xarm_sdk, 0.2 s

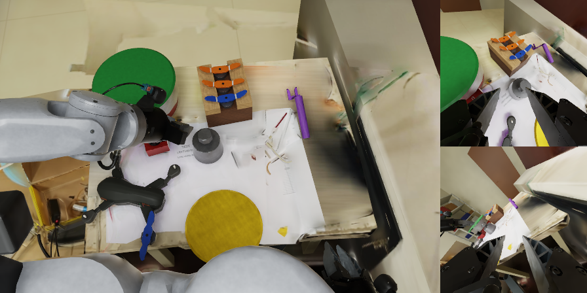R 132 -361 84, 93 14 -35, -14 -74 -66, 31. L 405 -90 120, 39 -46 -80, -60 -79 15, 48. Camera -19 -193 876, 44 3 -90, -8 -99 -7
right.set_servo_cartesian([131.9, -361.1, 84.1, -117.9, -41.8, -62.2])
right.set_gripper_position(320)
left.set_servo_cartesian([404.6, -89.7, 119.9, 169.0, -35.5, -30.8])
left.set_gripper_position(490)

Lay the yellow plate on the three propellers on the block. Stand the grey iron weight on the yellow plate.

right.set_servo_cartesian([128.3, -304.7, 61.7, -105.4, -30.9, -74.3])
right.set_gripper_position(326)
left.set_servo_cartesian([401.2, -124.7, 110.4, 178.4, -29.9, -45.2])
left.set_gripper_position(519)
